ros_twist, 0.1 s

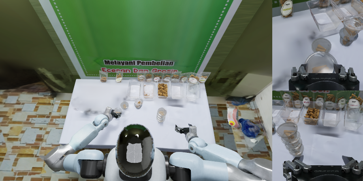R 340 -333 228, 69 7 -72, 10 -99 0, 97. L 479 186 117, 58 -25 -77, -38 -92 1, 65. Camera -86 -18 1441, 51 3 -86, 3 -100 -2

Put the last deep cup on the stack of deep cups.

right_twist: {linear: {x: 0.000, y: 0.000, z: 0.000}, angular: {x: 0.00, y: 0.00, z: 0.00}}
right_gripper: {position: 0.098}
left_twist: {linear: {x: 0.148, y: -0.155, z: 0.109}, angular: {x: 0.07, y: -0.09, z: -0.19}}
left_gripper: {position: 0.060}
